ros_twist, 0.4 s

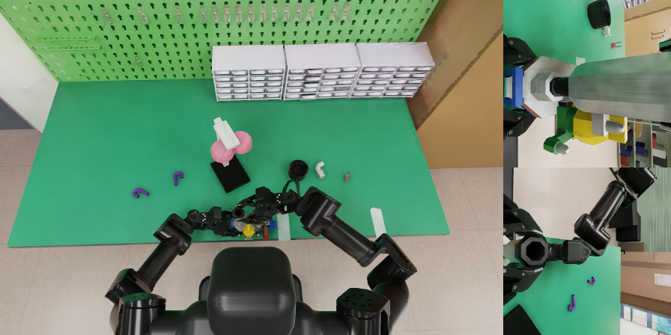R 376 37 189, -3 87 -50, 100 3 0, 44. L 377 34 25, 2 -91 -41, -100 -2 -1, 56. Camera 28 -7 1248, 45 0 -89, 0 -100 0

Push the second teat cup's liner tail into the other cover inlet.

right_twist: {linear: {x: 0.000, y: 0.000, z: 0.000}, angular: {x: 0.00, y: 0.00, z: 0.00}}
right_gripper: {position: 0.031}
left_twist: {linear: {x: 0.000, y: 0.000, z: 0.000}, angular: {x: 0.00, y: 0.00, z: 0.00}}
left_gripper: {position: 0.043}
